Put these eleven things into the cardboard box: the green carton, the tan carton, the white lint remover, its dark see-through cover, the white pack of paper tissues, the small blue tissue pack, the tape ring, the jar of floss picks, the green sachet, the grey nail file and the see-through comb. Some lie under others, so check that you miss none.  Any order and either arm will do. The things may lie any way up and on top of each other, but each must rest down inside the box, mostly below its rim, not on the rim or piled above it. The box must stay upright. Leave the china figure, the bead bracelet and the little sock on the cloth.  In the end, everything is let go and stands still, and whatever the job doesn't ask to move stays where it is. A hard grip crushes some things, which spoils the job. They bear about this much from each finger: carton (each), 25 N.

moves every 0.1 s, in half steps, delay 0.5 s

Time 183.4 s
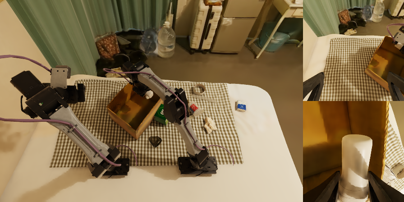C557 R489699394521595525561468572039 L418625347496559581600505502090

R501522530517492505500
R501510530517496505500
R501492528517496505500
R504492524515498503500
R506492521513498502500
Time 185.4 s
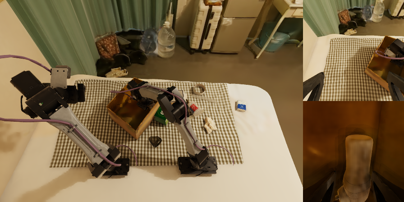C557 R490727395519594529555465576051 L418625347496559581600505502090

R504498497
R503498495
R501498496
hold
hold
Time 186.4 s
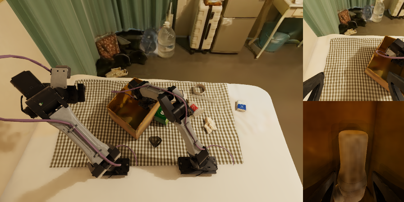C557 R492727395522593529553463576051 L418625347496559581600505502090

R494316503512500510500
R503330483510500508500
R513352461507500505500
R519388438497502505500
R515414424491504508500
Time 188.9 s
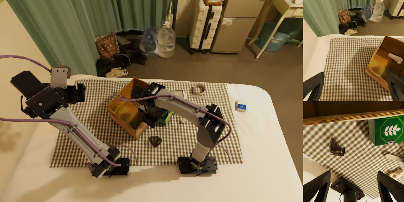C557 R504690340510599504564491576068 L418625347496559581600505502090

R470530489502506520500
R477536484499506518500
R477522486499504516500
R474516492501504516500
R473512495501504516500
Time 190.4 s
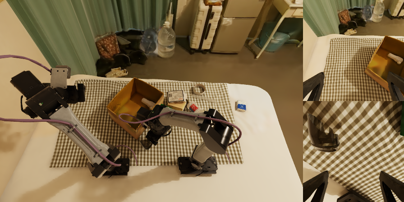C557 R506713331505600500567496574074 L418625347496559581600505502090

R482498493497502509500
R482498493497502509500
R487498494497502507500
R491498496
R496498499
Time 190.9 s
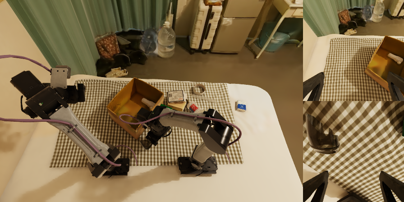C557 R505714331504600500567497574074 L418625347496559581600505502090

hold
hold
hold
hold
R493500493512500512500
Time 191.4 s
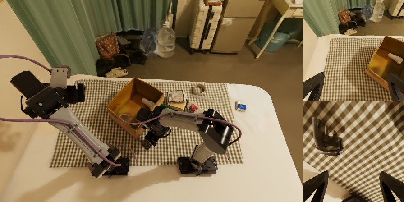C557 R503714330501600499568500573074 L418625347496559581600505502090

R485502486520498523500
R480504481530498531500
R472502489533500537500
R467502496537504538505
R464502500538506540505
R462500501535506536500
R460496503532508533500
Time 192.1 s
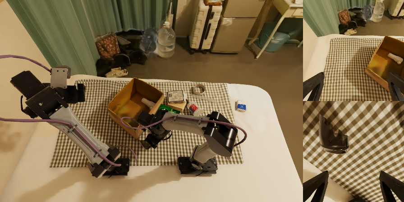C557 R503714325492600504566502575074 L418625347496559581600505502090

R457504512525510526500
R458514518520510521500
R461530529515510514500
R463540533512508510500
R465540533509506506500
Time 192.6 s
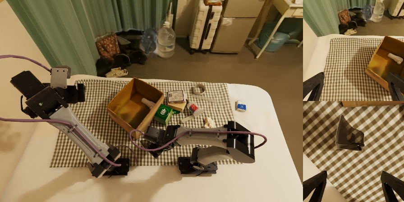C557 R499716319471593521563502578078 L418625347496559581600505502090

R472522527510504508500
R472514527510504508500
R476512527509502506500
R482518526509502504500
R486520523509502503500
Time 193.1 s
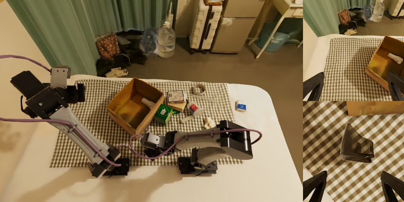C557 R495723320469591525565501576078 L418625347496559581600505502090

R487518521509500503500
R487516521508500501500
R488516523508500501500
R489514520506500501500
R493510518506500501500
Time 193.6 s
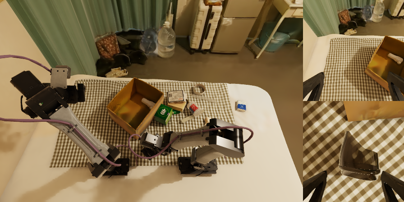C557 R492726322466590527566503575078 L418625347496559581600505502090

R495506515506500501500
R496504513506500501495
R498506513506500499495
R500506512506500499494
R500506512506500497494
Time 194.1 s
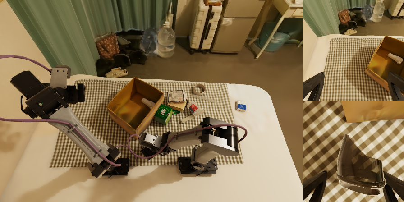C557 R490729324466590527566503575078 L418625347496559581600505502090

R502504510506500499494
R499502508504500499494
R499498506504500499494
R499498504502500500494
R500498502502500500494
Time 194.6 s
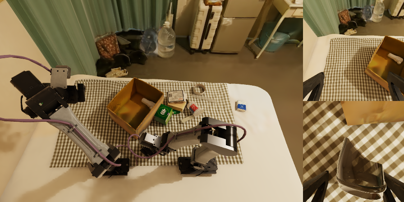C557 R490729324465590528566502575070 L418625347496559581600505502090

R498498500500500500494
R498500500500500500494
R498500500500500500494
R498500498498500500495
R500500498498500500495
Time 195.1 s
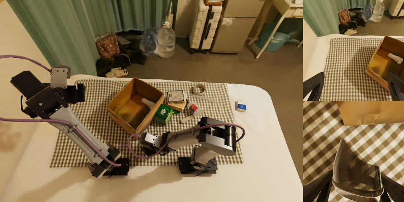C557 R490730325466589530566500575060 L418625347496559581600505502090

R500500498498500500507
R500500498
hold
hold
R500484498
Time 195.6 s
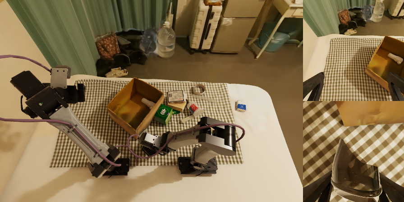C557 R490730325466589530566500575058 L418625347496559581600505502090

R500472498
R498440498
R496412499
R496378499
R503364495498502500500
R515360493497504494500
R525362489494508491500
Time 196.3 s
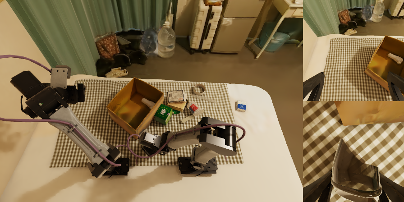C557 R491728326467590530566500575058 L418625347496559581600505502090

R530370495494510489500
R531376501494512489500
R522408520495522493500
R513438538495534497500
R504480558493542497500
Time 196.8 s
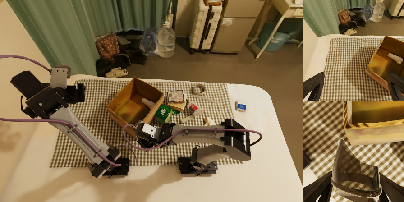C557 R485696327462587531567503574058 L418625347496559581600505502090

R494496568494546501500
R481494577497548507500
R472488580500548512500
R466484583501548514500
R463482586503548518500
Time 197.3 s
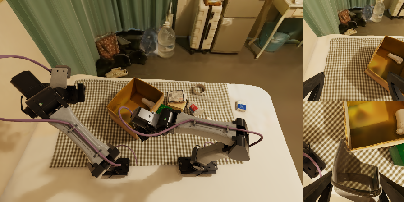C557 R485680332466588534576505565058 L418625347496559581600505502090

R461482586503550518500
R461482586505550517500
R461482586505550517500
R465484588505550517500
R467484587505550515500
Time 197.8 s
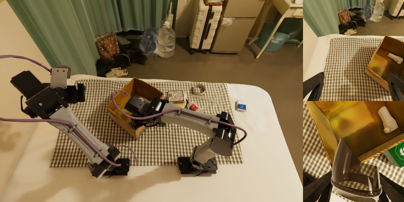C557 R482682348475589539591508540058 L418625347496559581600505502090

R469484587505550515500
R471486585502550514500
R476490582502550512500
R480496579500554510500
R483502574500556510500
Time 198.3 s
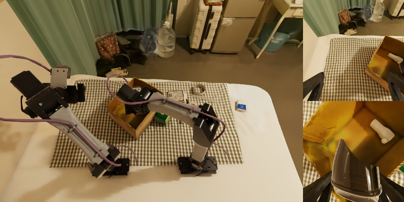C557 R473682366481587546598517509058 L418625347496559581600505502090

R488512567499554508500
R493520560497550505500
R502544542496544501500
R509564527495538497500
R516582507497530494500
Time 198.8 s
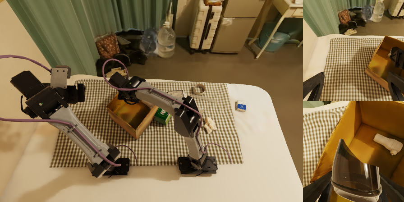C557 R465682382487585551594526480058 L418625347496559581600505502090

R513588504499524494500
R507594503501518496500
R499590508506514499500
R494590511508512501500
R492590514509512503500
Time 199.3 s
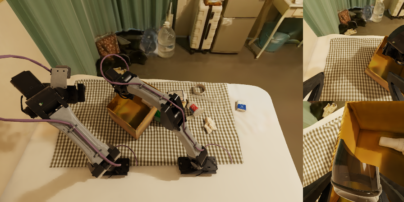C557 R464690389496586551588528460058 L418625347496559581600505502090

R490562514509508503500
R494556509506506501500
R496550509506506501500
R499554506506506499500
R503546504506504497500
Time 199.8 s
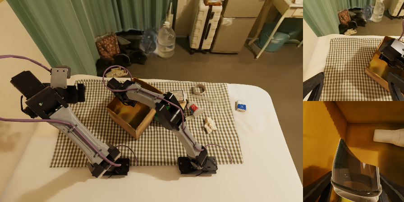C557 R465710389501587549585525453058 L418625347496559581600505502090

R504544501503504495500
R504536501506504497500
R504534501506504497500
R506536499503504495500
R506534499503504495500
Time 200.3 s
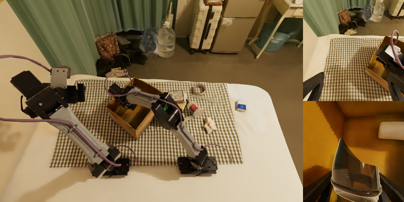C557 R464717390500587550584527452058 L418625347496559581600505502090

R506532499503504495500
R508532497503504495500
R508532497503504493500
R508526497503502493514
R508522497501502494512
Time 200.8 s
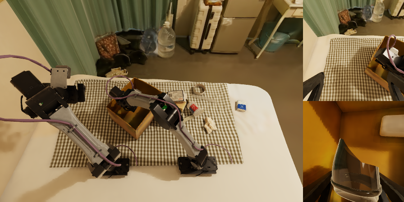C557 R464722390500586551583528452058 L418625347496559581600505502090

R509516496501502494507
R509516494501502494500
R509516494501502494500
R509516494501504494500
R509514494501502494500
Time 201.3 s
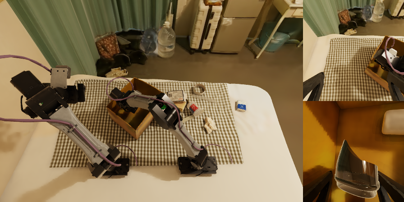C557 R464725390499586551583529452070 L418625347496559581600505502090

R509514494501502494500
R509512492
R507510493
R507510495
R507510495
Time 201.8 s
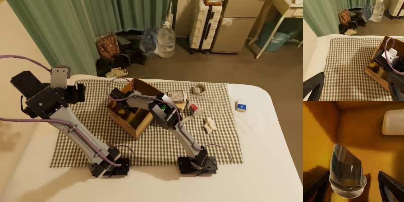C557 R464725391500585552583529452070 L418625347496559581600505502090

R505508495
R505508493
R503506495
R496492501
R489482506503500508500
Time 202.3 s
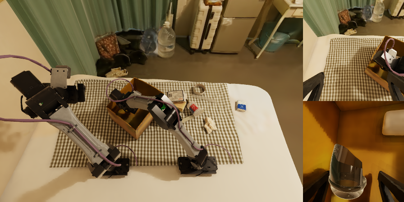C557 R464725391501584554583530452070 L418625347496559581600505502090

R487480508503500508500
R487480506503500508500
R489482506503500506500
R489482506503500506500
R491482506501500506500
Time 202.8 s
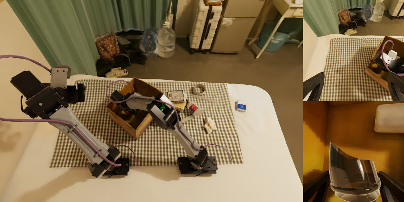C557 R466729389505586551584524451070 L418625347496559581600505502090

R491482506
R491484504
R494486503
R498490502
R500492502
R500492502
R500492502
R500492502
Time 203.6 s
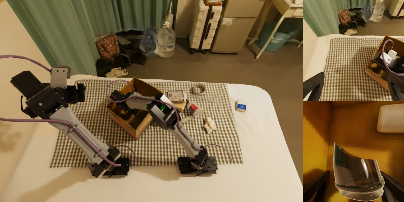C557 R465728390503586551583526451070 L418625347496559581600505502090

R500494502
hold
R500472500
R500448500
R502404500
R507376495
R518362489498504498500
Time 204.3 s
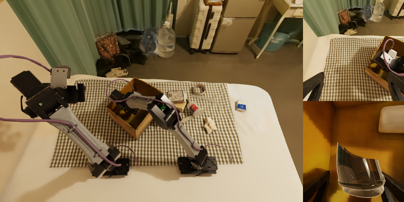C557 R464726390502586551583527451070 L418625347496559581600505502090

R529366481495506497500
R533380480496510499500
R535394479496512501500
R550424485494518501500
R566450492492522501500
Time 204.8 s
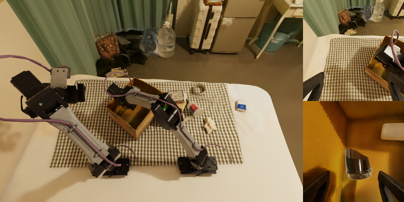C557 R463707391499584554582532452070 L418625347496559581600505502090

R587478499488528502500
R594494505486534502500
R596510505484534503500
R592522502482532503500
R587530501482530503505
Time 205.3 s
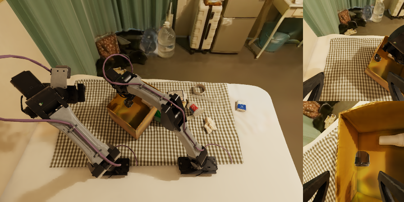C557 R467682389497583556575539447070 L418625347496559581600505502090

R586528501482528503505
R584524501485528505505
R584522501485528505500
R584524501483528505500
R582524502483526505500
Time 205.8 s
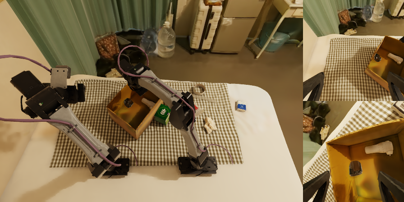C557 R485679392504586550560538429071 L418625347496559581600505502090

R584530501483528505500
R583534497481528506500
R581542498481528506505
R577548498481530506505
R571560497483528505505
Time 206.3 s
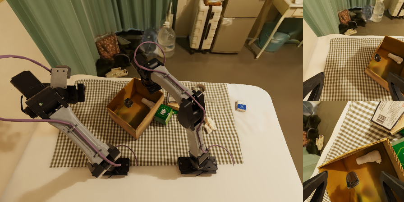C557 R502678394508589544542537417076 L418625347496559581600505502090

R565568499485524507500
R557578498489520508500
R549578503494518509500
R536578508497514509505
R524570512499512506505
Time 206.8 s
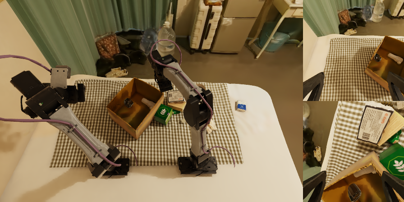C557 R519682395512593535522532408081 L418625347496559581600505502090

R516564511501510506500
R508546509501506504500
R507542505
R507538505498504502500
R510542500
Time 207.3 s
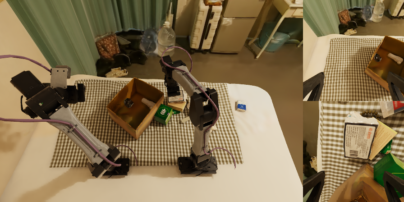C557 R530695394512595528508527404087 L418625347496559581600505502090

R510542498496504503500
R509542496496504501500
R509542496496504501500
R509538496496504501500
R509538496494504501500
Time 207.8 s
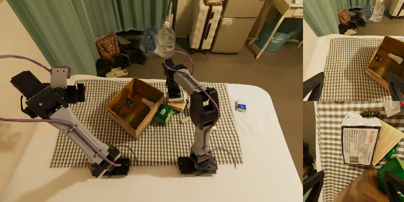C557 R532700396511595530504529405087 L418625347496559581600505502090

R507532495494502501500
R505530493494502499500
R503530491494500499500
R504530489493500497500
R504528489491500497500
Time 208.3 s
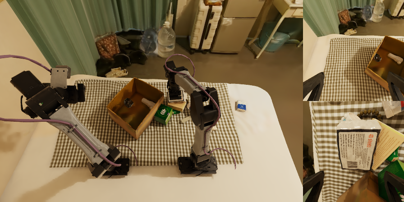C557 R533704396510595529502529404087 L418625347496559581600505502090

R504528489491500497500
R503524491494500499500
R503522493
R501516496
R500510500
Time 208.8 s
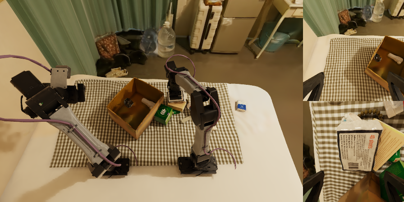C557 R533705396510595530501530405087 L418625347496559581600505502090

R500508502
R500508502
R500506502
hold
hold
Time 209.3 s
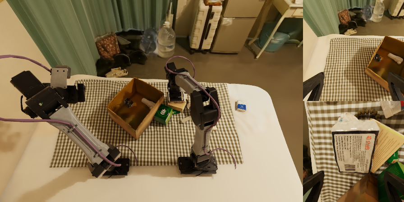C557 R534706395510595529501529404087 L418625347496559581600505502090

hold
hold
R503502504498500500500
R507506505496502501500
R510508508494502501500
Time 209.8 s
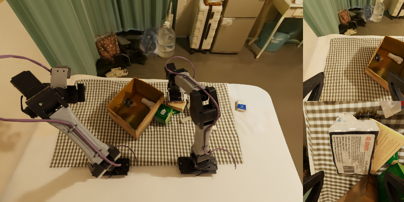C557 R534708395510596527501527404087 L418625347496559581600505502090

R512508508494502501500
R507502505
R507504503494500501500
R505506503494498499500
R505510503494498499500
R506512501494498499500
R506510501494498499500
R504510501
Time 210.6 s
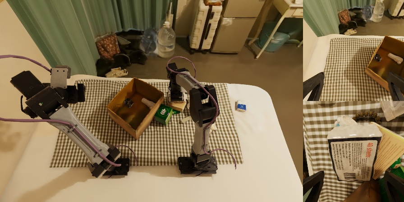C557 R536710396510597524498525403087 L418625347496559581600505502090

R503510504
R501512504
R501514506
R501516506
R503518504
